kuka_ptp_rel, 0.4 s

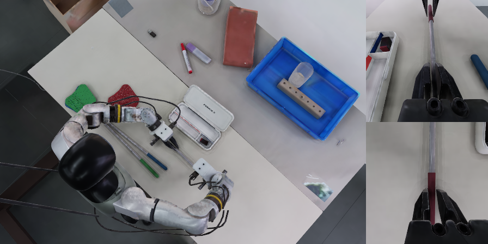R joints -85 -82 123 12 41 -17 46, 235 -247 30, 1 31 -95, 100 -5 -1, 12. L joints -43 23 -55 21 -23 4 -46, 245 -86 20, -6 -89 -45, -100 7 0, 7. Camera 65 -269 1431, 19 16 -97, 65 -76 1

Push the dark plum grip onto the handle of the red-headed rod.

R: PTP_REL {A1 -2.08, A2 0.74, A3 0.29, A4 -3.55, A5 -1.71, A6 4.05, A7 -0.74}
R: GRIP(6.4)
L: GRIP(0.5)
